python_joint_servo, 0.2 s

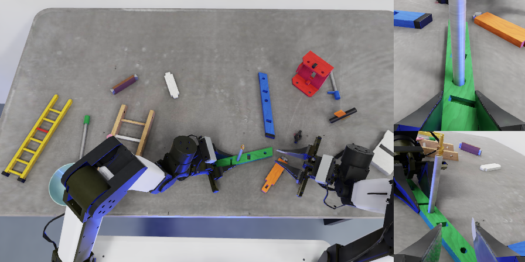R joints -14 97 22 31 -75 -56, 286 -206 73, 41 89 -21, 91 -37 18, 26. L joints -43 122 46 48 29 17, 292 -77 10, 24 -87 -43, -97 -26 -1, 26. Camera 13 15 839, 41 1 -91, 2 -100 0
right.servo_j([-0.252, 1.688, 0.381, 0.535, -1.306, -0.979])
right.gripper.move(0.026)
left.servo_j([-0.752, 2.129, 0.807, 0.839, 0.497, 0.291])
left.gripper.move(0.026)

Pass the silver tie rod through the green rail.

left.servo_j([-0.728, 2.135, 0.831, 0.789, 0.547, 0.329])
left.gripper.move(0.000)
